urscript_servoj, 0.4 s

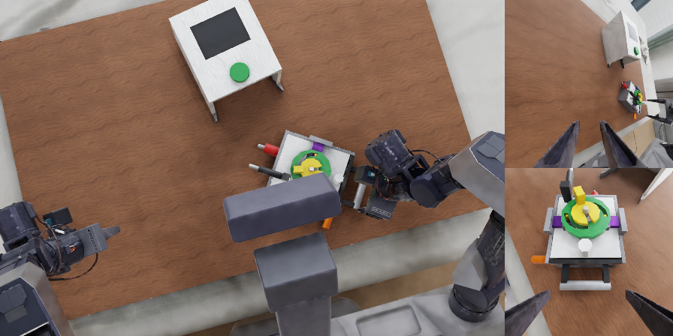R joints 25 88 -22 -13 -3 -35, 217 -226 108, 16 22 -96, 82 -57 1, 93. L joints 14 83 -41 18 -45 9, 265 274 189, 18 -60 -78, -2 -80 60, 26. Camera 136 39 1342, 15 -4 -99, -28 -96 0
servoj([0.4396, 1.5362, -0.3784, -0.2213, -0.0454, -0.6059]) # right
rq_move(3) # right
servoj([0.2384, 1.4532, -0.7158, 0.3165, -0.7826, 0.1501]) # left
rq_move(185) # left

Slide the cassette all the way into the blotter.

servoj([0.4430, 1.5502, -0.3661, -0.2393, -0.0428, -0.6011]) # right
rq_move(0) # right
rq_move(184) # left
